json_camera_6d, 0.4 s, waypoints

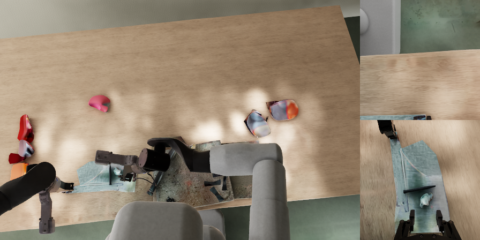R -206 181 1186, -52 24 82, 11 -94 34, 38. L -420 259 1219, 2 35 94, -100 9 -1, 17. Camera 1239, -2 -35 -94
{"right": {"position": [-0.206, 0.181, 1.186], "rotation": [-0.847, -0.262, -0.462, 0.106, -0.936, 0.337], "gripper": 0.038}, "left": {"position": [-0.420, 0.259, 1.219], "rotation": [0.087, 0.934, -0.348, -0.996, 0.088, -0.012], "gripper": 0.017}}

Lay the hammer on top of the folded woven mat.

{"right": {"position": [-0.165, 0.153, 1.171], "rotation": [-0.805, 0.033, -0.593, -0.257, -0.919, 0.298], "gripper": 0.044}, "left": {"position": [-0.421, 0.259, 1.220], "rotation": [0.086, 0.933, -0.351, -0.996, 0.087, -0.013], "gripper": 0.000}}
